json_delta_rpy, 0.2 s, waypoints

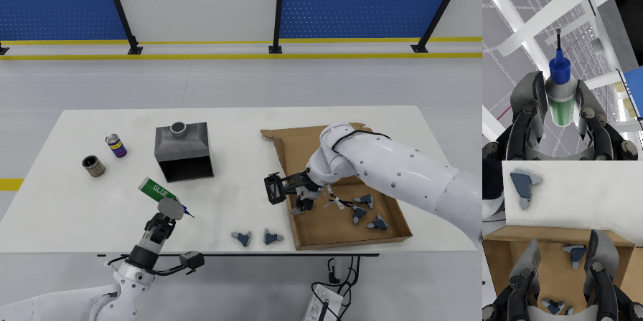R 482 -98 98, -6 34 -94, 99 17 0, 54. L 423 201 212, 92 -36 15, 32 48 -81, 34. Camera 145 25 774, 58 2 -81, 1 -100 -2

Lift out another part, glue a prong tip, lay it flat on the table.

{"right": {"position": {"x": 18.6, "y": -26.8, "z": -8.9}, "rotation": {"roll": 0.3, "pitch": 0.1, "yaw": 3.3}, "grip": 0.47}, "left": {"rotation": {"roll": -0.1, "pitch": 0.0, "yaw": 0.0}, "grip": 0.00}}
